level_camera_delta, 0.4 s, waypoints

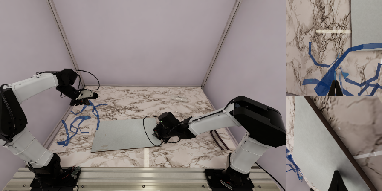R 76 624 383, -53 77 35, 58 63 -52, 0. L -336 496 506, 32 91 25, 7 24 -97, 1. Camera 647, 1 64 77, 100 -2 0

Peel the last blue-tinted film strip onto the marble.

R518522490494501490500 L447508499497504493499
